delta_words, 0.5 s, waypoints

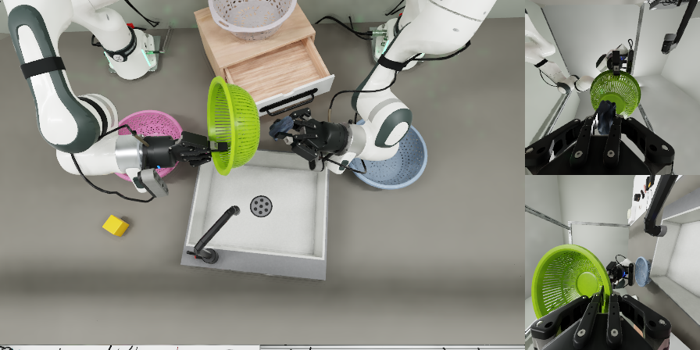R -116 654 303, 100 6 8, -6 100 -5, 12. L 19 639 342, -87 -49 -8, 9 0 -100, 30. Camera 1026, -3 94 34, 100 4 0

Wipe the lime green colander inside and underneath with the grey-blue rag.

R left 1 near 1 tipaway 0 close 12 L right 12 down 10 away 3 tipnear 1 close 30
